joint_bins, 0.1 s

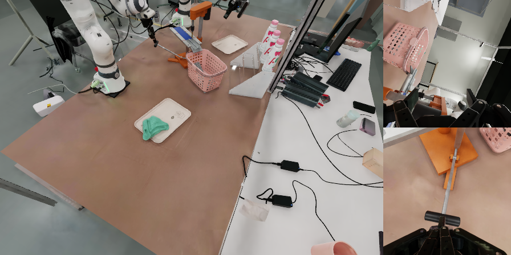R joints 63 -8 24 -153 -24 149 76, 61 -90 149, 28 9 -96, 51 -86 6, 0. L joints -1 9 -6 -130 -94 95 29, 499 207 353, 1 -100 0, 34 1 94, 88. Camera 845 -1154 858, -22 54 -81, 90 44 5

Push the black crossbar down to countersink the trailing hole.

126 135 130 128 116 133 140 0 128 128 128 128 128 128 128 255
